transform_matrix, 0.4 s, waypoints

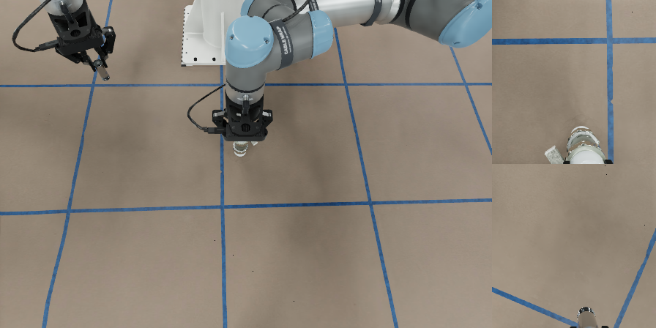R 271 -310 174, 0 0 -100, 38 -93 0, 26. L 453 44 126, 0 0 -100, -2 -100 0, 34. Camera 841 5 812, -41 6 -91, 5 100 5
right matrix: 0.927 0.376 -0.001 0.271 0.376 -0.927 0.001 -0.310 0.000 -0.001 -1.000 0.174; gripper: 0.026
left matrix: 1.000 -0.016 -0.001 0.453 -0.016 -1.000 -0.001 0.044 -0.001 0.001 -1.000 0.126; gripper: 0.034

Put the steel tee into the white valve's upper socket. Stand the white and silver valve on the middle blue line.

right matrix: 0.927 0.376 -0.001 0.327 0.376 -0.927 0.001 -0.211 0.000 -0.001 -1.000 0.198; gripper: 0.000
left matrix: 1.000 -0.017 -0.003 0.449 -0.017 -1.000 -0.002 0.009 -0.003 0.002 -1.000 0.098; gripper: 0.000
